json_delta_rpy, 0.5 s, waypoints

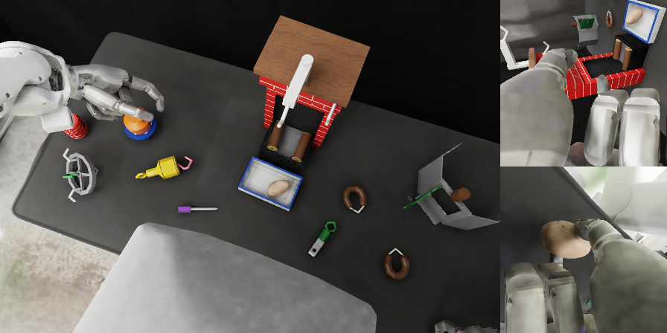R 186 -438 50, -23 13 -96, -97 -2 23, 27, tips -45 -81 195, -45 -117 196, -22 -78 96, -3 -81 91, 17 -87 82. L 443 257 267, -29 -89 -35, 73 3 -69, 40, tips -44 79 196, -43 126 196, -17 82 97, 2 84 90, 22 86 82. Camera 197 -12 875, 30 9 -95, 28 -96 0

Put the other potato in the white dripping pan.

{"right": {"position": {"x": 73.0, "y": 152.0, "z": 29.0}, "rotation": {"roll": 1.1, "pitch": -4.9, "yaw": 6.9}, "grip": 0.00, "thumb": {"thumb_x": -0.1, "thumb_y": 0.2, "thumb_z": 0.1}, "middle": {"middle_x": 0.0, "middle_y": 0.0, "middle_z": -0.1}, "little": {"little_x": 0.0, "little_y": -0.1, "little_z": -0.1}}, "left": {"position": {"x": 0.0, "y": 0.0, "z": 0.1}, "grip": 0.44, "thumb": {"thumb_x": 0.1, "thumb_y": 0.2, "thumb_z": -0.1}, "index": {"index_x": 0.2, "index_y": -0.4, "index_z": -0.1}}}
